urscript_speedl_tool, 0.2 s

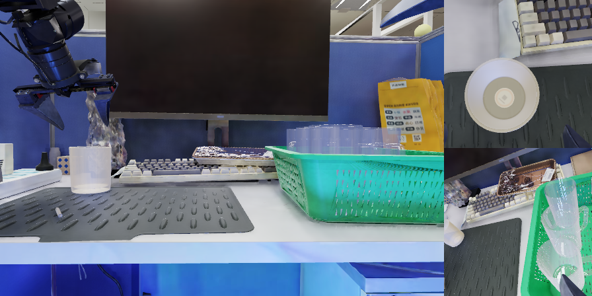R 160 -166 337, -31 41 86, 90 42 12, 88. L -267 -24 532, 8 78 62, 100 -9 -1, 87. Camera 119, 0 4 100, 100 -1 0

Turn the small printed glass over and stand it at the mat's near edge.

speedl(in_tool([0.000, 0.000, 0.000, 0.00, 0.00, 0.00]), a=5) # right
rq_move(0) # right
speedl(in_tool([-0.025, -0.001, 0.019, 0.13, -0.01, 0.12]), a=5) # left
rq_move(1) # left
